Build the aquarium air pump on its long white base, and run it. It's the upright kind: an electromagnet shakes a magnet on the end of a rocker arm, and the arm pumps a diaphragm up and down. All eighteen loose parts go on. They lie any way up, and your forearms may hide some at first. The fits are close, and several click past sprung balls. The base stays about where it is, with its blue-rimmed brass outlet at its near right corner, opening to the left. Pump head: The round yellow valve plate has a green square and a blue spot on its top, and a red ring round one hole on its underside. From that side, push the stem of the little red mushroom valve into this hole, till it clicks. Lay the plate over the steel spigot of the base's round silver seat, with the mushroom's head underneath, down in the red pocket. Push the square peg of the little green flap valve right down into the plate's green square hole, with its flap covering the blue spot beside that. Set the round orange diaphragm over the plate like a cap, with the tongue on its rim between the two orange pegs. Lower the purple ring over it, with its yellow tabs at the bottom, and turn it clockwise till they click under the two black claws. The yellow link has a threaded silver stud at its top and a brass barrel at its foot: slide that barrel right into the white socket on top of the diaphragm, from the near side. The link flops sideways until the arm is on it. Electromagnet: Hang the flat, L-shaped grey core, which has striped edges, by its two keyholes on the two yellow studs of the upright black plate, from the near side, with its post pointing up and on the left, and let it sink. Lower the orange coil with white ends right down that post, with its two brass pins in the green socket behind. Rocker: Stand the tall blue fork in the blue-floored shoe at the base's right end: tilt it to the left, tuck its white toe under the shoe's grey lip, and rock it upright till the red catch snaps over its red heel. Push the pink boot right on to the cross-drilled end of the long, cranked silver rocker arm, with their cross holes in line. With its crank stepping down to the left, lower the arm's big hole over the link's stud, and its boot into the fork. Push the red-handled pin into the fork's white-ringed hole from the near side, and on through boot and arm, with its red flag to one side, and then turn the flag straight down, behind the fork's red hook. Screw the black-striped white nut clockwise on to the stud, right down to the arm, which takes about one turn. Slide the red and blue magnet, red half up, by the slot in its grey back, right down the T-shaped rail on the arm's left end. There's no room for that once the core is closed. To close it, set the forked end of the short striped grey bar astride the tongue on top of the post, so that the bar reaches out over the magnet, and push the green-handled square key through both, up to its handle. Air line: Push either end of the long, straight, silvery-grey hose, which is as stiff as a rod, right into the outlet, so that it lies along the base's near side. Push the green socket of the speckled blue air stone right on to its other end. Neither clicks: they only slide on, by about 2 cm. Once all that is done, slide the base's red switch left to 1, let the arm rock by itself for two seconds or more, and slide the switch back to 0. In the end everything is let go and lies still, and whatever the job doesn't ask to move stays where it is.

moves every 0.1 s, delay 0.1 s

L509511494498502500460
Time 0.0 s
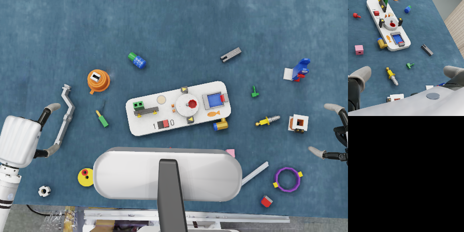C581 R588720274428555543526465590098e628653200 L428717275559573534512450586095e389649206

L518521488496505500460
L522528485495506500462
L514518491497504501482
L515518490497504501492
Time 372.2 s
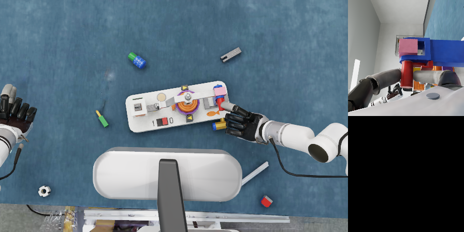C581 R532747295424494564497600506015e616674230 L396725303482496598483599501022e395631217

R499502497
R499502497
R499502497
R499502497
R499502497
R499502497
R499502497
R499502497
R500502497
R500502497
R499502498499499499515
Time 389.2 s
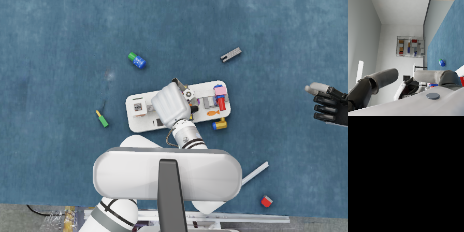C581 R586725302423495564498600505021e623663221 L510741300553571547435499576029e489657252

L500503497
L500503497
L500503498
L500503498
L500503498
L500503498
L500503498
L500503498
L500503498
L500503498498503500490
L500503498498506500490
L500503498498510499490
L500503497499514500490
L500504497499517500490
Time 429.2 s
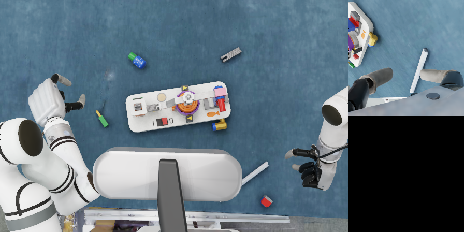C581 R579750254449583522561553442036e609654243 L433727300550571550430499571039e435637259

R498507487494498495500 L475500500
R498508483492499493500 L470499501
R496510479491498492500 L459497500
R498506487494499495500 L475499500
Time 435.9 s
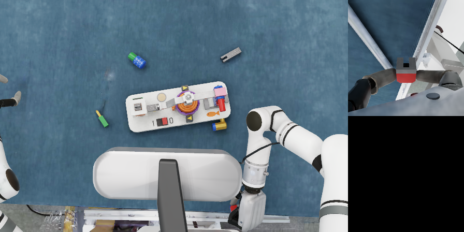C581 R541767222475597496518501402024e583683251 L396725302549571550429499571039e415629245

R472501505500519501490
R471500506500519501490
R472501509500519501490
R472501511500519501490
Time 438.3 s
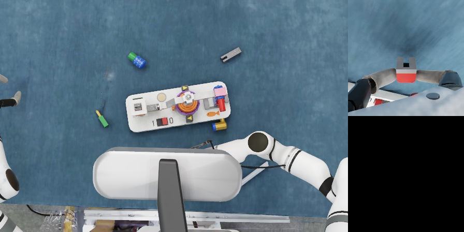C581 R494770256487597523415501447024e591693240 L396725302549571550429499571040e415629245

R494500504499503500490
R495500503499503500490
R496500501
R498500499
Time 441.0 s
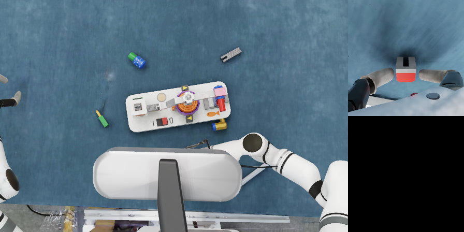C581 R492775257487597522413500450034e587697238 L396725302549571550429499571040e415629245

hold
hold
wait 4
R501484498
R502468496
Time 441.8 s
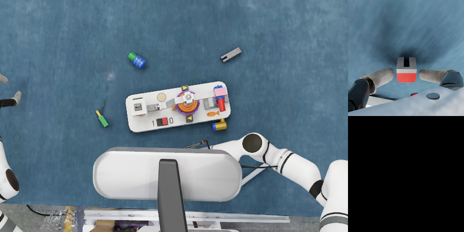C581 R492774257488597522413501450034e588696238 L396725302549571550429499571040e415629245

R510455500499504504500
R520452504497509506500
R530454507494513507500
R533455508494514509500
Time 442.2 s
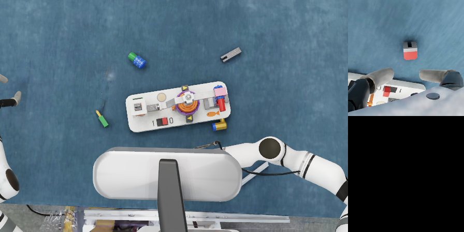C581 R498754256483597519409492459034e602688235 L396725302549571550429499571040e415629245

R539459508494513508500
R542461506494512508500
R546465506494511507500
R548468505494510506500
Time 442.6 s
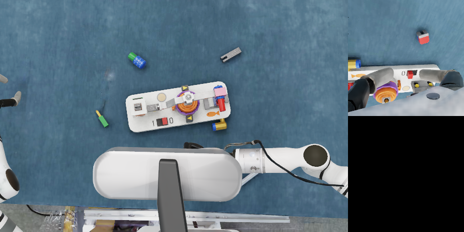C581 R513741258476596515405480475034e615682222 L396725302549571550429499571040e415629245

R542475504496508505500
R536480503497507504500e513490470
R533482503497506504500
R522489504498504502500
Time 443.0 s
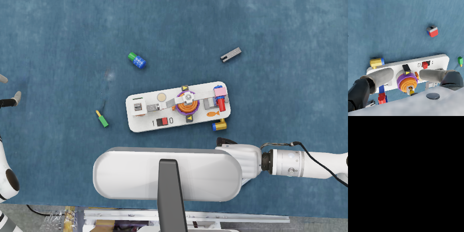C581 R529731259470595513405472486034e622677209 L396725302549571550429499571040e415629245

R523490503498504502500
R529486503498504503500
R536485505498506503500
R535485504498505503500
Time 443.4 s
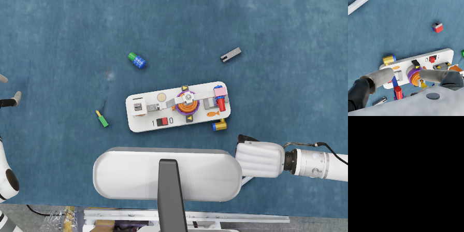C581 R539726260468594512405468493034e624673202 L396725302549571550429499571040e415629245

R535486503497505503500
R535485504498505503500e501498485
R523490503499504502500e499504488
R522492502499503502500
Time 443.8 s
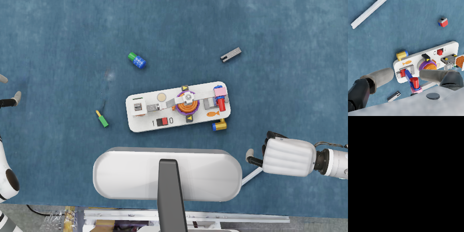C581 R552720260465593511406465500035e626670197 L396725302549571550429499571040e415629245

R528489502498504503500
R536486504498505503500
R523491503499503502500e499504495
R523491502499503501500e498507496
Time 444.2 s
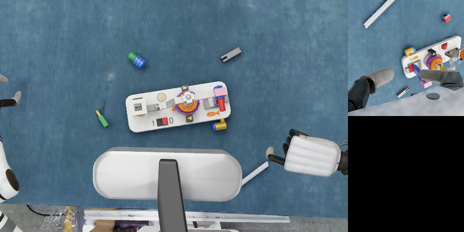C581 R563716261462592511408462505035e626669194 L396725302549571550429499571040e415629245

R529489502499504502500
R533488504498505503500
R522491503499503502500
R518492502499502501500
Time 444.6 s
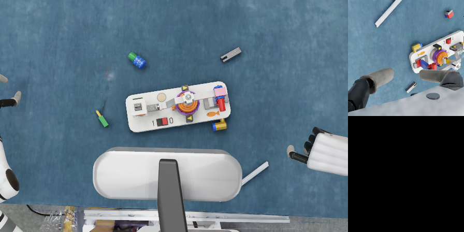C581 R574712261460591510409459510035e626670194 L396725302549571550429499571040e415629245

R518493501499502502500e498508502
R518493502e497510502
R513495502500502501500
R510496502
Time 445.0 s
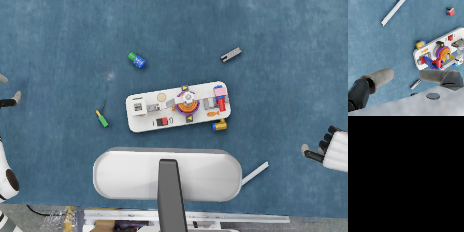C581 R580710261459591510410458513035e625671195 L396725302549571550429499571040e415629245

R509497501
R508496501500501501500
R507496501e498506502
R507496501500501501500e498507502
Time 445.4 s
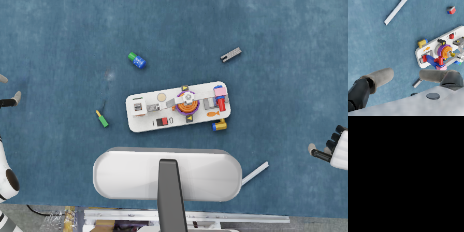C581 R584709262459591510410458514035e625671196 L396725302549571550429499571040e415629245

R507497501
R505498501
R502499501
hold
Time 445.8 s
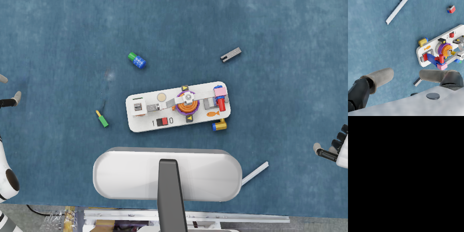C581 R586708262458590510411457515035e625672197 L396725302549571550429499571040e415629245

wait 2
L501501500e500500500
L505506498498502500500e499501500
L511513495495505501500e499503501
L518521492492509502500e498506501
L524526489491512503500e497509502
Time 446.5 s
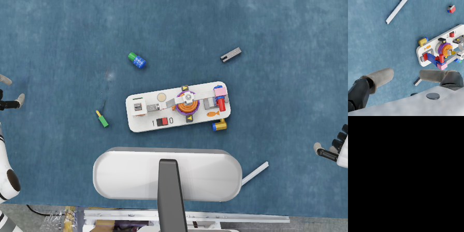C581 R586708262458590510411457515035e625672197 L399729301550574545433501574040e414630245

L528530486490514503500e496512502
L532532483489516504500e496513502
L536534481489518504500e495515502
L540535478489520504500e495517502
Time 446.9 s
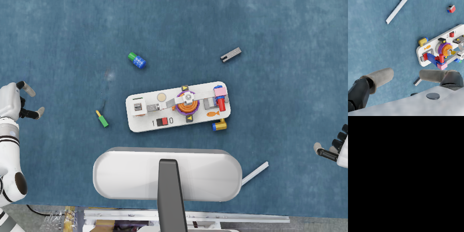C581 R586708262458590510411457515035e625672197 L410741295552583522450508586040e413634246

L543535475489523504500e494518501
L545533473490525504500e494519500
L545531473491526504500e494520500
L545528473493527504500e494521499
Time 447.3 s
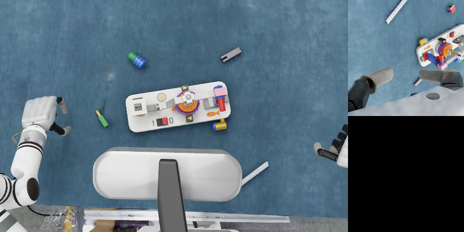C581 R586708262458590510411457515035e625672197 L426754284547588492480519596040e410641246

L546524474496527504500e494522498
L546521474498528504500e494523497
L546517476500528503500e495523496
L545513478502528503500e495522495
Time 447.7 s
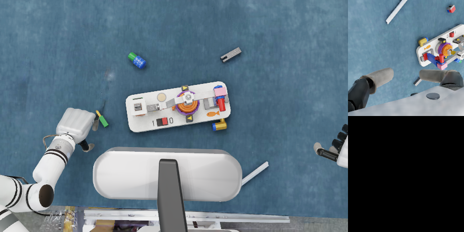C581 R586708262458590510411457515035e625672197 L445764272529591471523523595040e408651245

L543510482504527503500e495522495
L543507485506526502500e496522494
L541504488507524502500e496521493
L538501492509522502500e497520493
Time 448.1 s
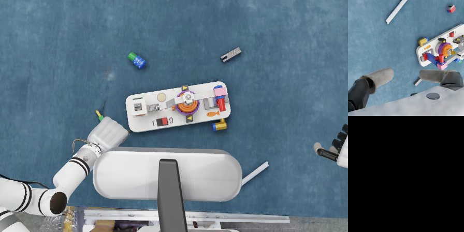C581 R586708262458590510411457515035e625672197 L461768265512595471556518581040e406659243

L536497494510521501500e498519493
L534496496511519501500e498518493
L530495498511517501500e498517493
L527493500511514501500e499515493
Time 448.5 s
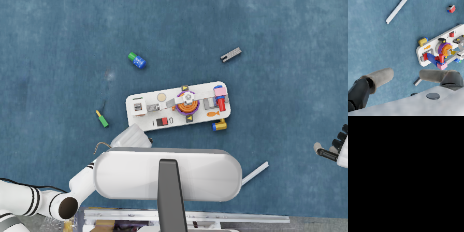C581 R586708262458590510411457515035e625672197 L472767264503598483575509566040e405666241

L523493502510512501500e499513494
L521493501508510500500e500511495
L516494501507508500500e500509496
L511495501506505500500e500507497
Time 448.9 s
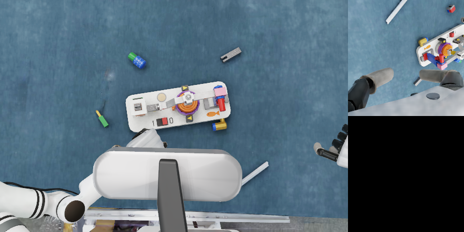C581 R586708262458590510411457515035e625672197 L480764264500600496585502553040e405670238

L507497501504503500500e500505498
L503499501e500502499
hold
hold
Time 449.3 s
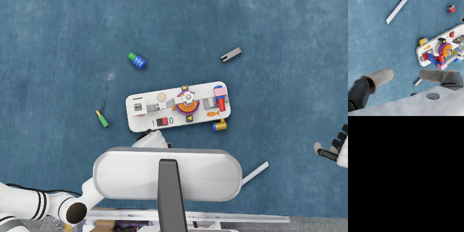C581 R586708262458590510411457515035e625672197 L483763264500600501587500550040e405672237

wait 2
L511505490
L519510482500499500500
L518509482
L513509487
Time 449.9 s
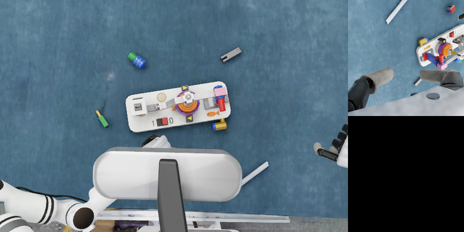C581 R586708262458590510411457515035e625672197 L487765260500600501586500550040e407678237

L511510489
L511512488
L506507493
L502507497
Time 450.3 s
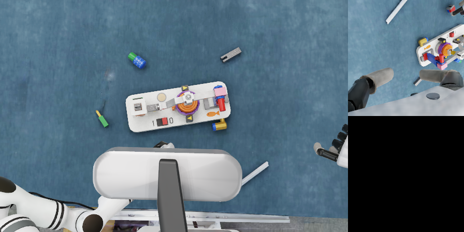C581 R586708262458590510411457515035e625672197 L491769256500600501586499551040e410684235

L499509500
L500510500
L500509499
L501507498
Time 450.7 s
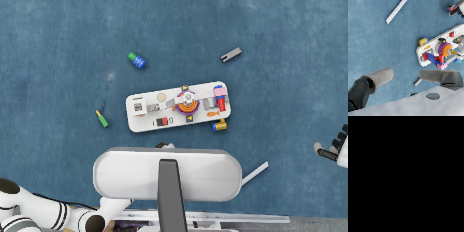C581 R586708262458590510411457515035e625672197 L491772256500600501586499551040e411686235

L500507498
L500507498
L500507499
L500504499
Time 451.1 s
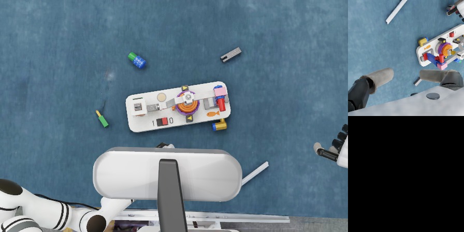C581 R586708262458590510411457515035e625672197 L491775256500600501586499551040e411688234

L500501499
hold
hold
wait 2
L500501499499499500460
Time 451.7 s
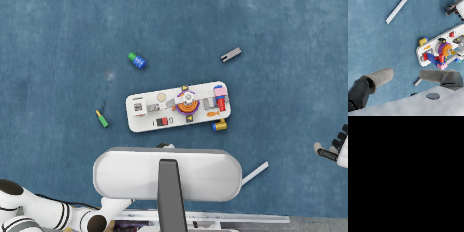C581 R586708262458590510411457515035e625672197 L491775256500600501586499551040e412688234

L500501499499499500460
L501500500500500500481
L501500500500500500481
L501500500500500500481
hold
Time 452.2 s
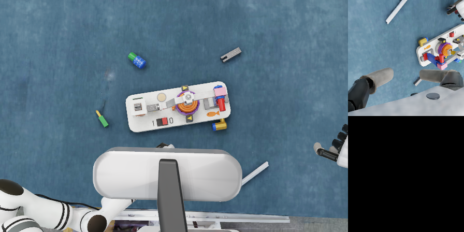C581 R586708262458590510411457515035e625672197 L491776256500600501586500551024e411688234

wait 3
L500484500
L499468501
L498464511497494499490
L496471519493489500490
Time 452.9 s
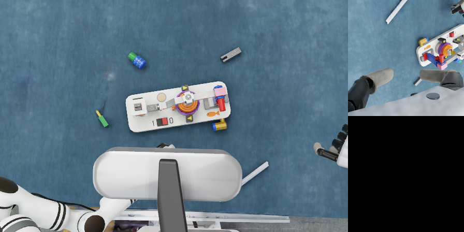C581 R586708262458590510411457515035e625672197 L491767256500600498585501553024e411683237

L496476525491486501490
L496478527491485501490
L496479528491485500490
L496479528491485500490
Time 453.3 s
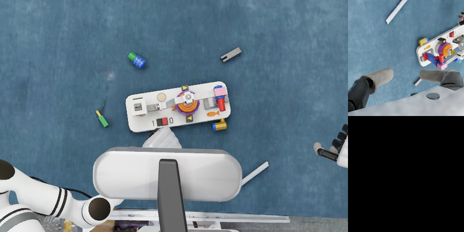C581 R586708262458590510411457515035e625672197 L490759264500599485574510567024e413674245

L495479529491485501490
L496479529491485501490
L496479530491485501490
L496479530491485500490
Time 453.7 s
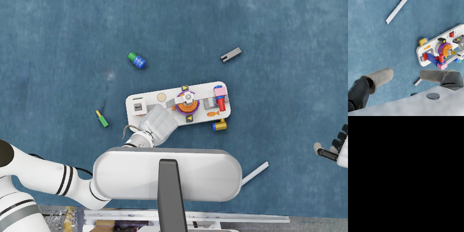C581 R586708262458590510411457515035e625672197 L488752274503596471558523579024e419661253

L496479530491485500490
L496479529491485500490
L497479530491485501490
L496479530490485501490
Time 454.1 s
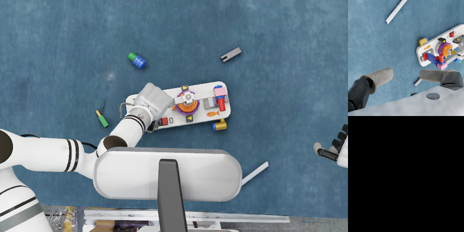C581 R586708262458590510411457515035e625672197 L487745285509590458540536585024e426645257

L498486520495491500490
L499494509500496499490
hold
hold
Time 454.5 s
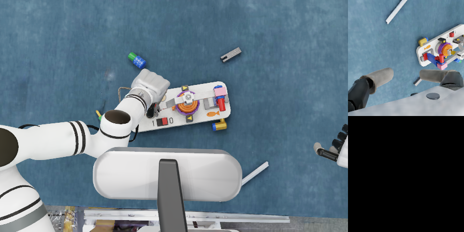C581 R586708262458590510411457515035e625672197 L487740290513588453531541586024e430638258

hold
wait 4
L500503503505495503490
L500506505510490506490
L502508503512490508490
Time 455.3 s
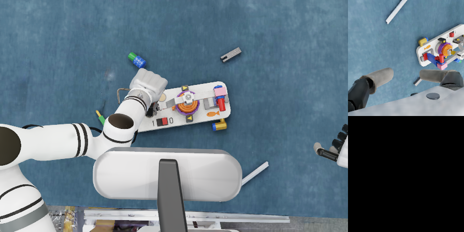C581 R586708262458590510411457515035e625672197 L486741292514590459524537590024e433640259

L501508503513489509490
L500508504513489509490
L499508503512489509490
L499505503507494506490
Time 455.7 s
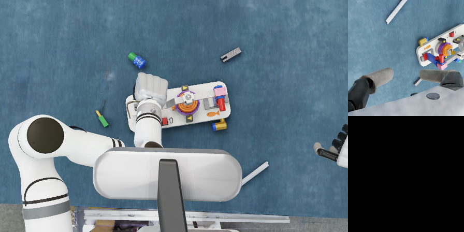C581 R586708262458590510411457515035e625672197 L486744293510597478505522597024e445649263

L499505503507494505490
L499505505509491505490
L500506502508493506490
L500505503508493506490
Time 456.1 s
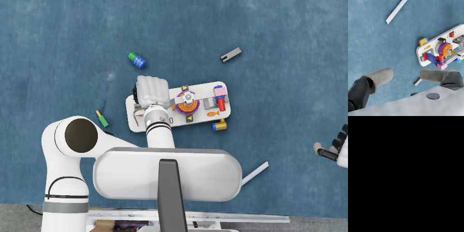C581 R586708262458590510411457515035e625672197 L486746295505599490493510599024e457656263

L499506503510491506490
L500505502508492505490
L500503501503496503490
hold
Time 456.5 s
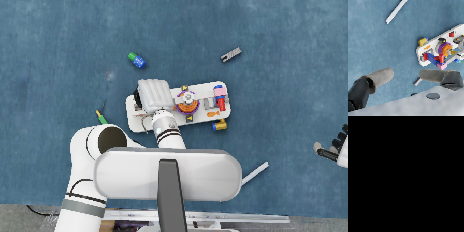C581 R586708262458590510411457515035e625672197 L486748296499600501482499598024e467663261

hold
hold
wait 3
L500503499500501501490
L500505499
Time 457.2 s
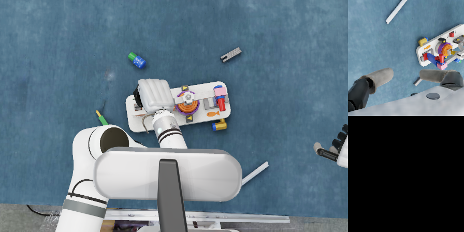C581 R586708262458590510411457515035e625672197 L486748296499600502482498598024e468664261

L500506499
L500506500
L499506501
L499506501
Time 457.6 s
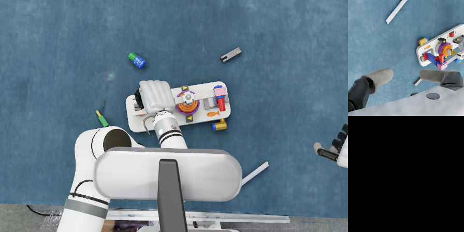C581 R586708262458590510411457515036e625672197 L486750296498600501483498598024e468665261

L499507500
L500507500
L499505500
L500505498
